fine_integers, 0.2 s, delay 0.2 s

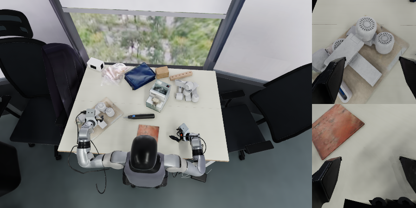R 238 -171 52, 38 72 -58, 73 -62 -30, 80. L 283 345 157, 77 3 -64, 4 -100 -1, 70. Camera -177 -44 1176, 49 1 -87, 6 -100 2
23794,-17133,5235,-22060,-8217,-9042,7980,28251,34530,15679,-28227,-508,-13277,7042

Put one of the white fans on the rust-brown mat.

23795,-17133,5235,-22060,-8218,-9043,7980,34997,36012,14091,-28018,3663,-13137,7020
